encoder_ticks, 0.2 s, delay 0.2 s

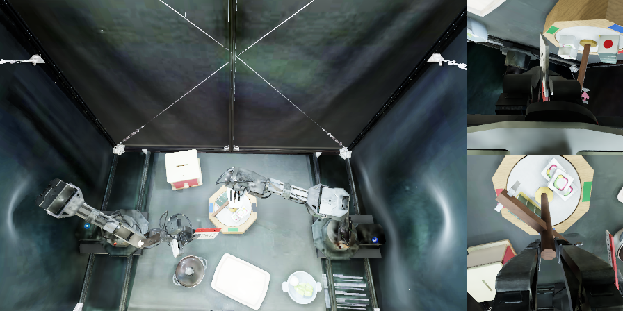R joints -15 21 -29 1 96 167, 116 -12 237, 0 1 -100, -100 2 0, 15. L joints -25 -22 62 -80 -35 46, -26 135 167, 20 -87 -46, 93 32 -20, 3. Camera -206 -10 1247, 44 0 -90, 2 -100 1
1878,2287,1721,2055,3141,3953,15,1769,1797,2753,1138,1652,2567,3

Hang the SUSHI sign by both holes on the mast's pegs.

1878,2287,1721,2055,3141,3953,0,1639,2020,2633,1149,1334,2510,0
